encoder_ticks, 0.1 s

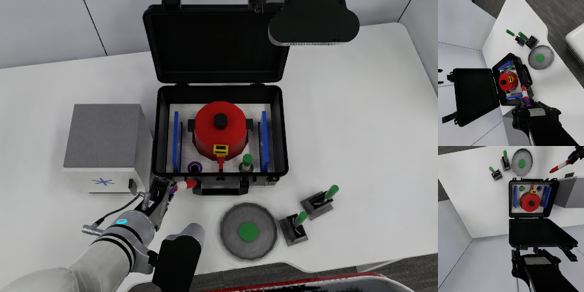R joints 90 85 -128 -46 68 80 -131, 556 -114 367, 47 -5 -88, 10 99 0, 47. L joints -29 -91 156 126 5 -72 21, 323 91 193, 62 -28 -74, -66 32 -68, 19. Camera 107 26 827, 42 -5 -91, -11 -99 0
3073,3014,587,1524,2817,2959,561,47,1716,1015,3818,3481,2100,1223,2286,19

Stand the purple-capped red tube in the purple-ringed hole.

3078,3013,589,1534,2820,2961,553,48,1523,1030,3794,3437,1936,1184,2421,0
